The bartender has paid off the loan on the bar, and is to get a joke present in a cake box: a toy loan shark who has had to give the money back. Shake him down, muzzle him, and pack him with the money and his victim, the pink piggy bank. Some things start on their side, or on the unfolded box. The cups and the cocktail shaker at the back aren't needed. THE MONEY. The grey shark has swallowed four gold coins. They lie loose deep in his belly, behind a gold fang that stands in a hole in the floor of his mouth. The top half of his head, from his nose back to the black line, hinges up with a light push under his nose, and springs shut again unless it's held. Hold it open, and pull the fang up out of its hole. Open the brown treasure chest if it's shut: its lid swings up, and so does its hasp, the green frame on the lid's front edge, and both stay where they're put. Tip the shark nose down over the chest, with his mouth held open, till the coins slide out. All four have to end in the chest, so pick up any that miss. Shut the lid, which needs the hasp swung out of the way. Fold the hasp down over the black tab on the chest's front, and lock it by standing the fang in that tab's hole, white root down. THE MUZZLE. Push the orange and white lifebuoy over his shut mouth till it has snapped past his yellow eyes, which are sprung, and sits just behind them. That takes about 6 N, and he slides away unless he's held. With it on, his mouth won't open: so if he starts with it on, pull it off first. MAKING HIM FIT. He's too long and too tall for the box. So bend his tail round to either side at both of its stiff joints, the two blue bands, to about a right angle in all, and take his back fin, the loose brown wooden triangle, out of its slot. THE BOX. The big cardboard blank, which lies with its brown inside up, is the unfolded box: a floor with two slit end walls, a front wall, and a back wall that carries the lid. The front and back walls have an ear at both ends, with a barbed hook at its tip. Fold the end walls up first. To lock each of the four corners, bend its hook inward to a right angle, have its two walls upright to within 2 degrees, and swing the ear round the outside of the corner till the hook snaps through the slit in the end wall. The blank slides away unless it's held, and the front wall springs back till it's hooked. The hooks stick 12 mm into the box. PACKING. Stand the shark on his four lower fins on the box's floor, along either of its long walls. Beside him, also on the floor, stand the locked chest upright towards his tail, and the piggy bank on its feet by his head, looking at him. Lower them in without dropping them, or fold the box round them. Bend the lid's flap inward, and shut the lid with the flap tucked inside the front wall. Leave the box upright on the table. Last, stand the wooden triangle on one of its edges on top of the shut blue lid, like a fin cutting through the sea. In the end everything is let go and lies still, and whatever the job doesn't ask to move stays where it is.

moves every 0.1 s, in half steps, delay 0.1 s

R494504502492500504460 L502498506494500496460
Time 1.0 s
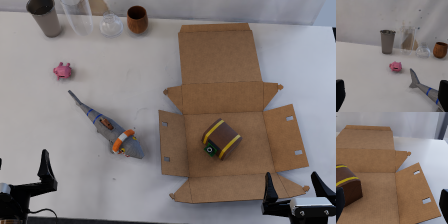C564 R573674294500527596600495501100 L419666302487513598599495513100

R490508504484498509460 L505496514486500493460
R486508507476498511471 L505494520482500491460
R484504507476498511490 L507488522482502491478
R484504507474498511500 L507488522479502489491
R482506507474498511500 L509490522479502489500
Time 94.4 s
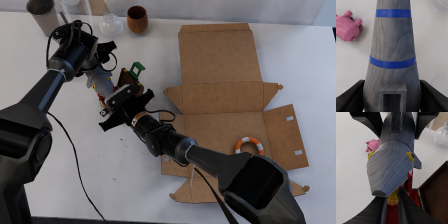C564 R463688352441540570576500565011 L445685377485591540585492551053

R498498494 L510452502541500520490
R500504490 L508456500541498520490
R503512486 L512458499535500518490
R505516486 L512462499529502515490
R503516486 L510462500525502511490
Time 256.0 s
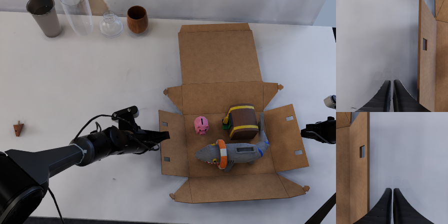C564 R601708333453584527588547506001 L492708327542585532589454506003

hold
hold
R488504501 L514504499500500498500
R478508499 L528506503
R480508501 L526504503
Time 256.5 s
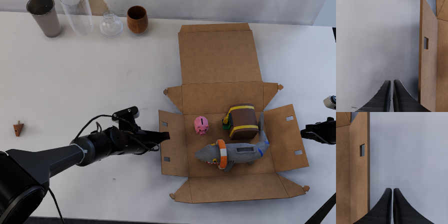C564 R601708333452584526588548505001 L492709326542585531589454506003

R490502506 L516498507
R490486510506500494500 L516482509504498502500
R484474509506500490500 L522470509506498504500
R476464507505502488500 L532458509504498506500
R468458505503502488500 L538450504504500506500
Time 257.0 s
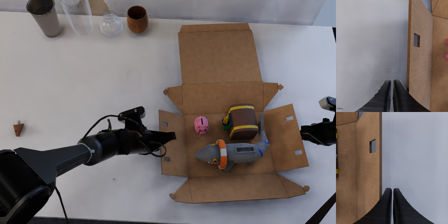C564 R597706332455585527589546505001 L495708326539587531590458506002

R456458502502498490505 L550440506504500504500
R448458498502498490505 L560434505506500502500
R442462497502496490500 L568434507506500502500
R438466497502496492500 L572438505506500500500
R440474497500496492500 L568450505506500500500
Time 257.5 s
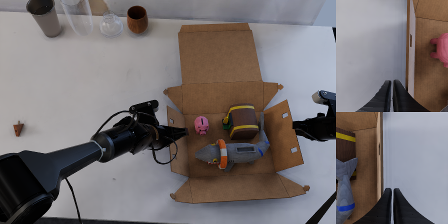C564 R591699332461588529592539505001 L502701326532590530593465506002

R440480497500498494500 L566460505506500500500
R444488496 L564468505
R446492496500498496500 L564472505506500496500
R448496498 L564476505504502494500
R448498498 L562478503504502494500
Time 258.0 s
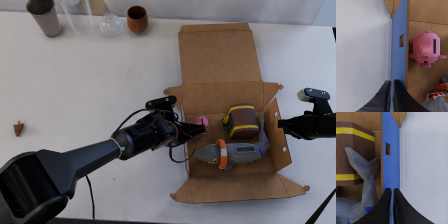C564 R582695332465589529594535504001 L511697327527591531595470507002

R460498498 L550482504504502492500
R470498499 L536482502506502492500
R478498499 L532482503506502490500
R480498499 L532482503506502490500
R496496500 L516480501506504490500
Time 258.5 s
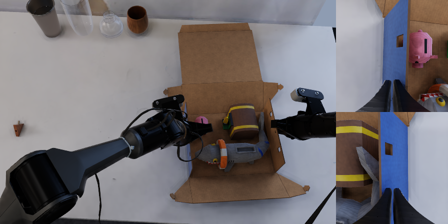C564 R578695331467590529594534504001 L514697327525592530596472508002

R508492502 L504478500506504490500
R518490501 L496478500506504490500
R514492501 L496480502506502490500
R518494507 L492482500504502494500
R520494509 L488484503504502494500
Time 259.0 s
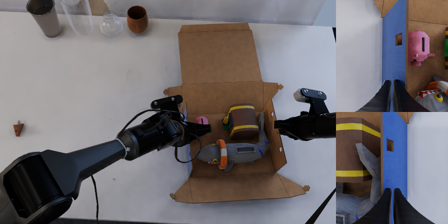C564 R580694330464589527593536505002 L513695327527591531595469506002

R523492511504498496500 L486484501
R522494509504498496500 L488484501502500494500
R522494509502496496500 L488486501
R524494509502496496500 L488486501
R520496509502496496500 L490486502
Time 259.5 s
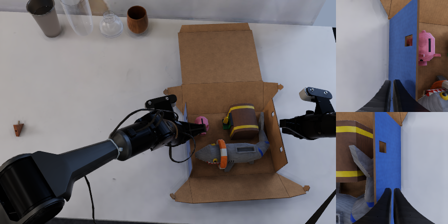C564 R583694331464589528593536504002 L510695326528591531595469507002

R514498507 L498486502504502496500
R510498506 L502486502504502496500
R508498508 L504488502504502496500
R506498508 L504488502
R506498508 L504488502
R506498508 L504488502
R506498508 L502488504
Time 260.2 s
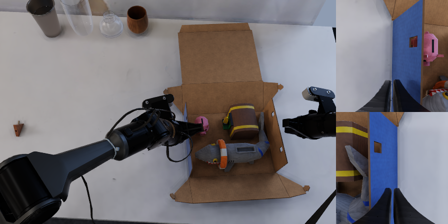C564 R584693331464589528593536505002 L508694327528591531595469507002

R506498508 L502490504
R506498506 L502494502
R504498504
hold
hold
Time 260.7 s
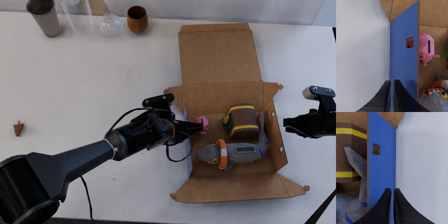C564 R585693332465589528594535506002 L509693327529590532594468506002

hold
R496482500500500492540 L479488517500500494540
R490464500497500486540 L457478534500500492540
R488456501495500484526 L448474542500500490540
R482466499495500478507 L468478557499500484525
R480484497495500474500 L493484568499500476512
